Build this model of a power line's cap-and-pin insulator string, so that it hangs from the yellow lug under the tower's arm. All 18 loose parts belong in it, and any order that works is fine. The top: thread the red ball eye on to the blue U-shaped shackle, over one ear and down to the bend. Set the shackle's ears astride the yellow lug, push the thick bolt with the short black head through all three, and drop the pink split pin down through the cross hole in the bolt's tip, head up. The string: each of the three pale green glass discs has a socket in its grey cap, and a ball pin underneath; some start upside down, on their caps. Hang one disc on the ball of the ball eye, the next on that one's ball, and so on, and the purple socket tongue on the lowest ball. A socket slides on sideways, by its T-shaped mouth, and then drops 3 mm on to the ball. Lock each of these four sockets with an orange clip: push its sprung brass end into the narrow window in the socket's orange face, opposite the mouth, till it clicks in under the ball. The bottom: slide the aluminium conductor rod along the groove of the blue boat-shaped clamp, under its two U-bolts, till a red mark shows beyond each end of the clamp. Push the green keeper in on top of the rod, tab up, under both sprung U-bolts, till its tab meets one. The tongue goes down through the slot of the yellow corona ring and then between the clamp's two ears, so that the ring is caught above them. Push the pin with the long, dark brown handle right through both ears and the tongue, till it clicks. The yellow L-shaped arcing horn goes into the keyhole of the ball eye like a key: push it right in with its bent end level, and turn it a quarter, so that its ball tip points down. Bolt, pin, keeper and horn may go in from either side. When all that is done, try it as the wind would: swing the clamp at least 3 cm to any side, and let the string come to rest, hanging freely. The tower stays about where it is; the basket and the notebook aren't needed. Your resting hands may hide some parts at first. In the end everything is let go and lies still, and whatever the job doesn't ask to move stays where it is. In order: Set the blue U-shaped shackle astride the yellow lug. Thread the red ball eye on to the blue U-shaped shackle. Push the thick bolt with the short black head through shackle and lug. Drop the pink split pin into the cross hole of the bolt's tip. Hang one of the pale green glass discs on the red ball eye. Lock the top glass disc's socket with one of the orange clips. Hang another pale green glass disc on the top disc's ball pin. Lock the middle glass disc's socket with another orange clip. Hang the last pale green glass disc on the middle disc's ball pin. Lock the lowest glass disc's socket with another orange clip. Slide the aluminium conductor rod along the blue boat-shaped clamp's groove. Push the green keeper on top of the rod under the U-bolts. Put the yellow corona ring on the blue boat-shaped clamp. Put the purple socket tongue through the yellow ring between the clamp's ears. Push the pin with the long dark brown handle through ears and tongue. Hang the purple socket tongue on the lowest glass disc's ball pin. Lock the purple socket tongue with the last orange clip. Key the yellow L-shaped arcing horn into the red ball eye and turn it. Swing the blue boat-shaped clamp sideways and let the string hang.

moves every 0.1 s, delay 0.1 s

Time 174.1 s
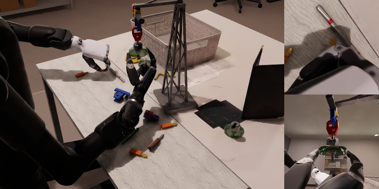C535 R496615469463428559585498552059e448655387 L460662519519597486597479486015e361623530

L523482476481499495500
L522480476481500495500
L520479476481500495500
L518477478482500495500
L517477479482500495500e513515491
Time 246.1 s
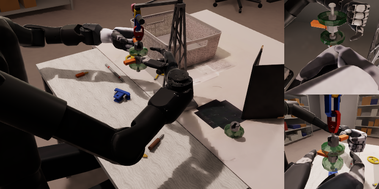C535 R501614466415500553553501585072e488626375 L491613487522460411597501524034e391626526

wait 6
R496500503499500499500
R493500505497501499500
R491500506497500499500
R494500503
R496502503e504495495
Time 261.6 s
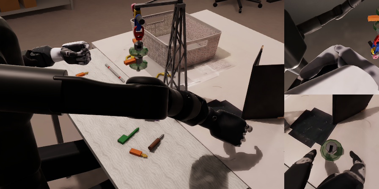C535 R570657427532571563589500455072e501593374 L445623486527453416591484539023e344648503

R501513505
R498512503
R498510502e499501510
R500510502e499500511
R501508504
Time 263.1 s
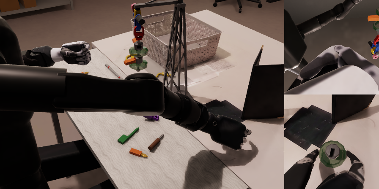C535 R572663430533570563589500454060e500596382 L445623485527453416591484539023e344648503

R499502499
hold
hold
hold
R499489501
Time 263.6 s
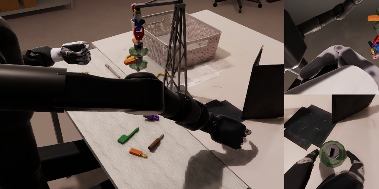C535 R572663430533571563589499455060e500594381 L445623485527453416591484539023e344648503

R499478501
R490476510501493501490
R484475517503486501490
R489482511502489501490
R488484511502490502490
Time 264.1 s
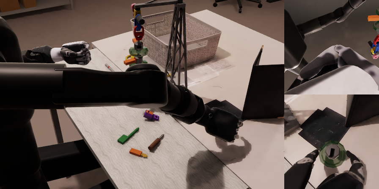C535 R564659435520572566594505466060e501589379 L445623485527453416591484539023e344648503

R482485516502486502490
R486486514503489501490
R486484515503489501490e501483500
R481484517502486502490e500482500
R485484516502489501490
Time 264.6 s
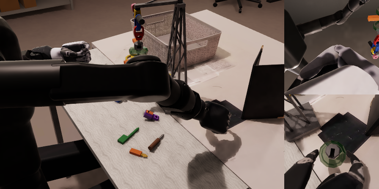C535 R553656442498571570599513490060e502582377 L445623485527453416591484539023e344648503

R483481515503489501490
R477481514503486502490
R481482511502488501490
R481480509502488500490
R475479509502486500490
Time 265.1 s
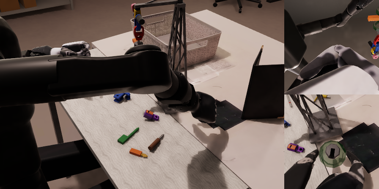C535 R542652448481569570598517509060e502577376 L445623485527453416591484539023e344648503

R479480507502488500490
R479479506502488499490
R475479506502486499490
R477480505502488500490
R477479503502487499490
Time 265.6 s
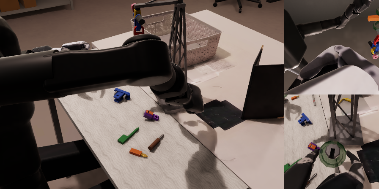C535 R527645451462568563592520534060e502569373 L445623485527453416591484539023e344648503

R473478502502485498490
R477480502502488499490
R477480500501488499490
R474479498501486497490
R477480498501488497490e497489488
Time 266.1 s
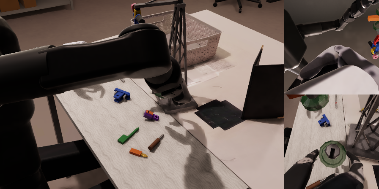C535 R512638450449568552581519555060e501563370 L445623485527453416591484539023e344648503

R477480496501487497490e497489487
R474481493500486497490
R479484493500489497490
R478483493500487496490
R474483490500485495490
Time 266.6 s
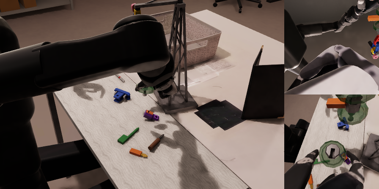C535 R500633448441571539569518570060e499558366 L445623485527453416591484539023e344648503

R480485493501489496490
R479486492500488496490
R475488488499484495490
R481489492500488496490e497494490
R482492491501488495490e498496490
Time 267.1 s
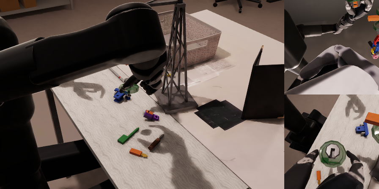C535 R486628442437575520549517586060e497553364 L445623485527453416591484539023e344648503

R477495486500485494490
R472501481498482494490
R472501484499481493490
R474504486499481493490
R475507486499481494490
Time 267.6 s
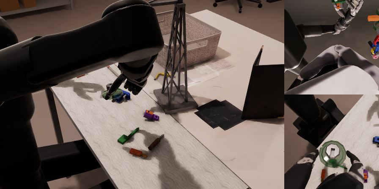C535 R474630433444583500524515596060e496551362 L445623485527453416591484539023e344648503

R476511486499481494490e502505504
R476514486499481494490e503507506
R478517485499481494490
R481518485499482493490
R483518487500482492490
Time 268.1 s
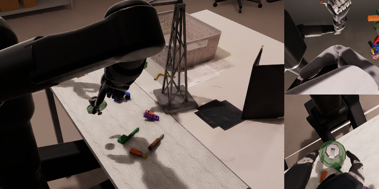C535 R463638425458589481493517598060e497552365 L445623485527453416591484539023e344648503

R484517488501482492490
R487517489501482491490
R490517489501483490490
R493517492502484489490
R496516495503485488490
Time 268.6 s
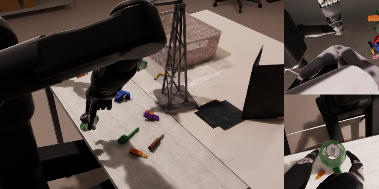C535 R459647418482595473467520592060e498555372 L445623485527453416591484539023e344648503

R501515500505487487490e503512512
R505515504506489486490e504515510
R513514510506493484490
R518513516507496484490
R523511520508498485490e509536487
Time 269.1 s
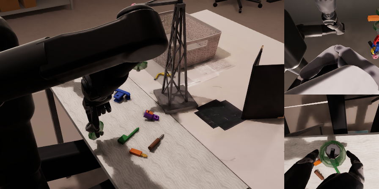C535 R466654421514597482459522589060e500562376 L445623485527453416591484539023e344648503

R525509521507501486490e511550472
R521509514506505491490
R522511510505506492490
R527507515506506490490
R526505515505506491490
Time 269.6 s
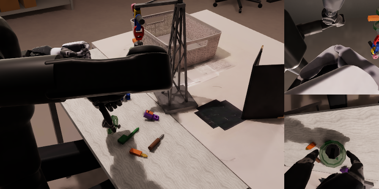C535 R476656430534594491464522591060e502576372 L445623485527453416591484539023e344648503

R527506512504507490490
R531504515505507488490e499531493
R525504512505506491490
R525506509503507491490
R531504510503508488490
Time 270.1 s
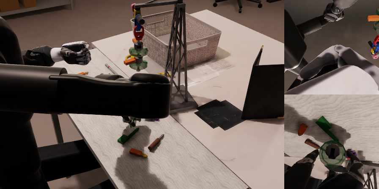C535 R491657436551586494478520596060e502588369 L445623485527453416591484539023e344648503

R526501510504506490490
R526502506503507490490
R532501505502509487490e496524500
R525502504501507491490e495523499
R523504500501508491490
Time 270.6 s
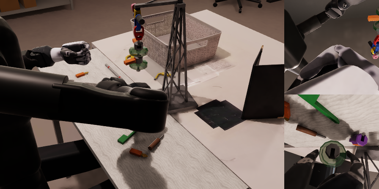C535 R507657440567573489497518598060e501597370 L445623485527453416591484539023e344648503

R529503498501510487490
R522502499500508491490
R518501498499506492490e494522498
R520498497499507490490e492526495
R519505492499509492490
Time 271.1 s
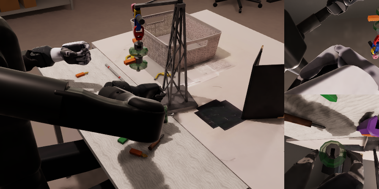C535 R519656439578559480513517598060e499604370 L445623485527453416591484539023e344648503

R510507494499505496490
R509502496499504496490
R511499496499504495490e493518495
R510499496499504495490e491522494
R506504493499504497490
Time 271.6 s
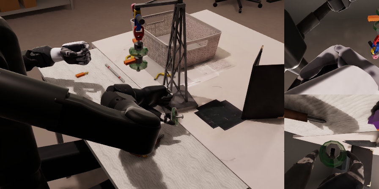C535 R524656437581552472522517596060e497611370 L445623485527453416591484539023e344648503

R505506493498504497490
R507501496499503496490
R508499497499503496490e491518496
R507499498499502497490e490520494
R502505496
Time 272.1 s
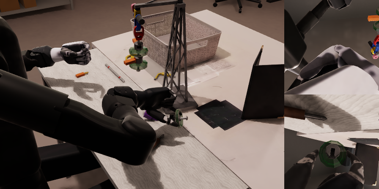C535 R527656435582547467528517594060e494616368 L445623485527453416591484539023e344648503

R499505497
hold
R502497501
R503497501
R502498501
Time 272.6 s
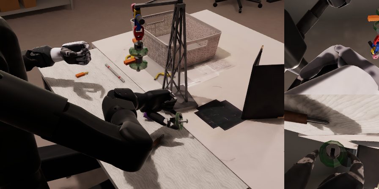C535 R526658434581547466528519594060e493619368 L445623485527453416591484539023e344648503

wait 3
R508499492498506494490
R516499483495511489490
R515503477492513488490
R511505475491513489490e475539498
R507508475491513491490e467547496
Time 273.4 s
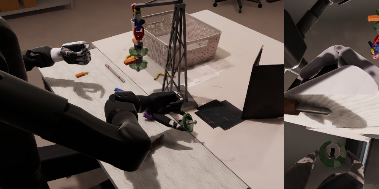C535 R535653427583526451546518587060e490624369 L445623485527453416591484539023e344648503

R501518474492513495490
R497520481493509498490
R498515488496506498490
R500513491498505498490
R500512494498503498490e484517502
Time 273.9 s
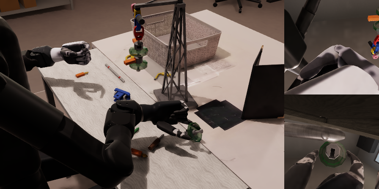C535 R537658419577514437560521577060e481636369 L445623485527453416591484539023e344648503

R500510495498503498490e483517501
R496515496
R495515499
R498511500
R499508500e488511500
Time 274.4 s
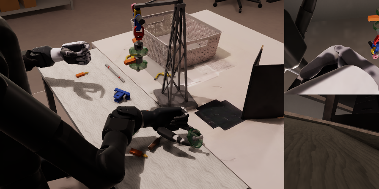C535 R537662417575511435562521575060e476641370 L445623485527453416591484539023e344648503

R499506500e489510500
R496507499
R496505500
R498502500
R499502500
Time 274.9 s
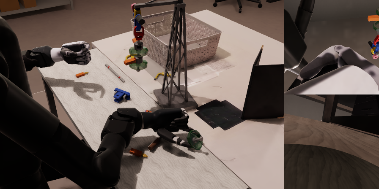C535 R537663417575511435562521575060e474643370 L445623485527453416591484539023e344648503

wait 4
R500501500
R501502500
R500503500
R500504500
R500503501
R500503500e493506500
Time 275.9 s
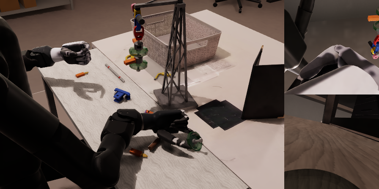C535 R537665417575511434562522575060e473643370 L445623485527453416591484539023e344648503

R500503501e492506500
R498506500
R498504500
hold
hold
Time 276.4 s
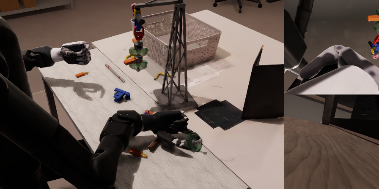C535 R537666418575511435562521575060e471645371 L445623485527453416591484539024e344648503

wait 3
R500501500500499501521
R499501500500499501521
R500501500500500501511
R500500500500500500505
hold
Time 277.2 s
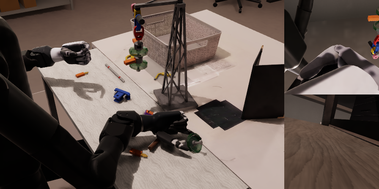C535 R537666418575512435562521576069e471645371 L445623485527453416591484539024e344648503

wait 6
R497491504
R493484509
R490478511502499500507
R488474512504499501507
R490485506508496505505
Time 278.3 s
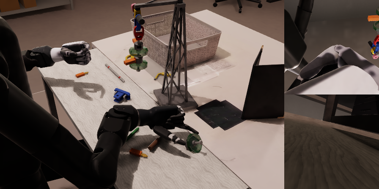C535 R533661420575513435561522576072e472644370 L445623485527453416591484539024e344648503

R493496500512493509500
R495503494512492511500
R495505489511492511500
R493506489511493511500
R492506489511494511500
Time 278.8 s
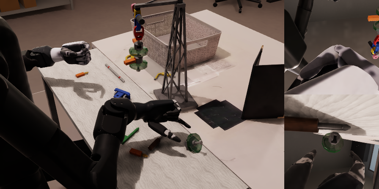C535 R528660421578541452546515588073e472643362 L445623485527453416591484539024e344648503

R490506489510494512500
R488505489510495512500e504489470
R489503489510495513500e507486470
R492501488510495512500
R503500490510497512500
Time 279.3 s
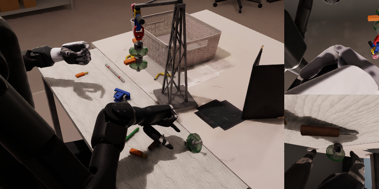C535 R522663419569566471533506594073e473639350 L445623485527453416591484539024e344648503

R509503491509498513500
R517499493510500512500e513480483
R522497494512501512500e514479485
R526490495513502509500
R527486495513504508500
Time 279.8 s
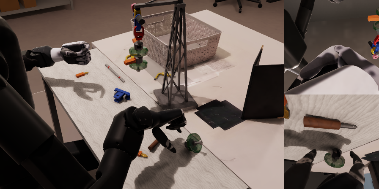C535 R526664419552584488530495595073e476634343 L445623485527453416591484539024e344648503

R524484497514503508500
R524481498516503507500
R516487497509503503500e506489493
R507496496e504492495
R502498498
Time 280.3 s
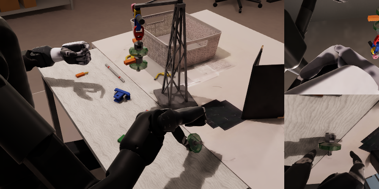C535 R535657417542591503536480591073e479629339 L445623485527453416591484539024e344648503

R502498500
R501498501
hold
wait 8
R502507499500501500500
R503512498500503500500
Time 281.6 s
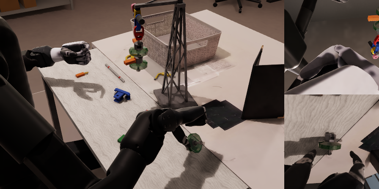C535 R535657418543590504536479591073e479629339 L445623485527453416591484539024e344648503

R503515497500503501500
R500513499
R500511499
R500510499
R500511499
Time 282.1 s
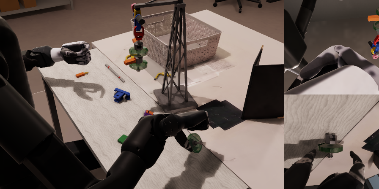C535 R537660417543590503539479590073e478630340 L445623485527453416591484539024e344648503

R499509499
R499509500
R500510500
R500509500
R499506499499500500468
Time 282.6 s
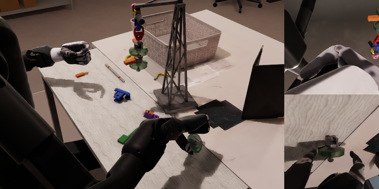C535 R538664417543590503539478589073e478631340 L445623485527453416591484539024e344648503

R498503500499500500468
R498503500500500500484
R498503500500500500489
R498503500499500501489e501498499
R498503500499500501489e502497499
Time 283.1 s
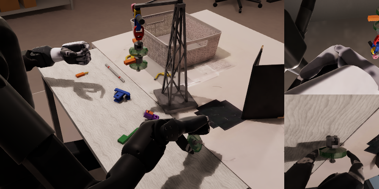C535 R538664417543590503540478589061e478631340 L445623485527453416591484539024e344648503

R499502500
hold
hold
hold
hold
hold
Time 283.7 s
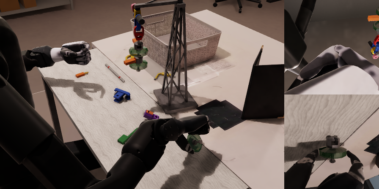C535 R538664417543590502539479589061e478630340 L445623485527453416591484539024e344648503

hold
R500489501
R500478502501499499490
R499478504504501505490
R500481506508504511490
R501482509510504514490
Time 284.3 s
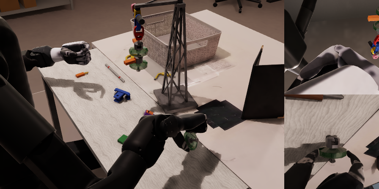C535 R535662418534594504542481589061e479629341 L445623485527453416591484539024e344648503

R499484511511503514490
R497483512510503514490
R494482513510503515490
R494481514511502514490
R493480515512501514490
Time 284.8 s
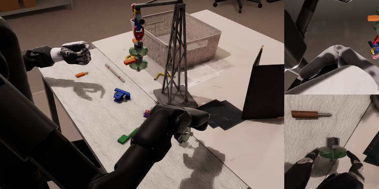C535 R530657423502598520552482583061e481629344 L445623485527453416591484539024e344648503

R490483516512501515490
R489486518512502514490
R486491519511502515490
R483495520511502516490
R482497520511502516490
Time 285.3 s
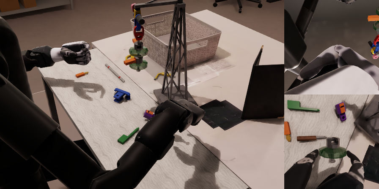C535 R522653431475590537559484579061e481632348 L445623485527453416591484539024e344648503

R481498520511502516490
R480498519511502516490
R479498519511502517490 Le502503496
R480496518511502517490 Le502503496
R481496518511501517490
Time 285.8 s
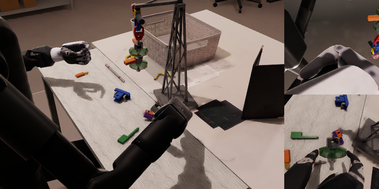C535 R511653440451571551564489576061e477638354 L445623486527452416591484539024e344648502

R482494518510501517490
R482494518510501517490
R482492519511499517490
R483491521511498517490
R484490523510498516490
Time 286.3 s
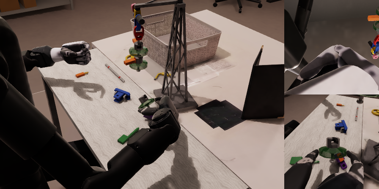C535 R502651447434546559565496576061e472643360 L445623485527453416591484539024e345649502

R484488525511497516490
R485487525511496515490 L514505503503503500540
R487486525510496514490 L528509505507506499540
R491488520508497509490 L530507507506504498536
R492487519508497508490 L532503505506505498519
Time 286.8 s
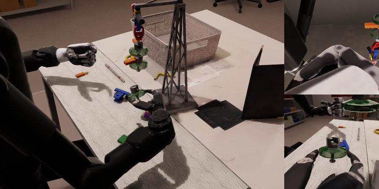C535 R493648458421516559560502580061e469646371 L452627487524458412593482534067e353649505

R492486519509497510490 L535504502508507499510
R493486518508497510490 L535504503507507499500
R492486519508497510490 L536500501507508499500
R492484519509497510490 L539501499508509500500
R492485518509497510490e500497517 L537499499508508500500e549493507
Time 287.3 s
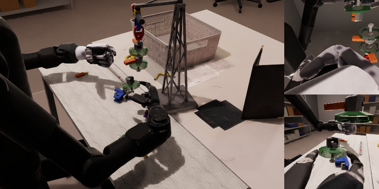C535 R488643466417493555555503584061e467647380 L467631487512469406596481519074e372647510

R493485518509497511490e500497517 L537496497508509501500e551489506
R496487519508498511490 L539495494508510502500
R497488516507498509490 L534493496507508501500
R504490508504499504490 L534491492508510502500
R513492501 L533492490508511503500
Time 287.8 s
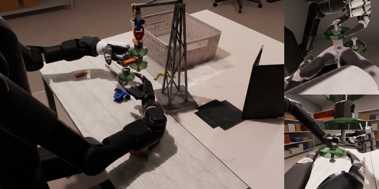C535 R485640472417474549550502586061e466646387 L481631486500480402599484503074e391642514

R514492499 L526492492506508502500
R510493499 L522489491506508502500
R506495499 L519491491507508503500
R505495499 L518493492506508503500
R504495500e507497495 L514491494504506501500
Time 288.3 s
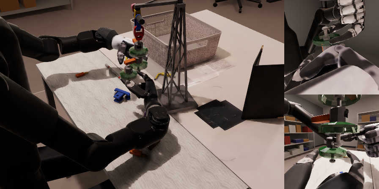C535 R487639472417473549550502587061e468644388 L491629481485491402599492486074e408632515

R504495500e507496495 L512493494504505502500
R504499499 L509494494504504502500
R503499499 L508494494504504502500
L508495495504504502500
L508496496503504502500
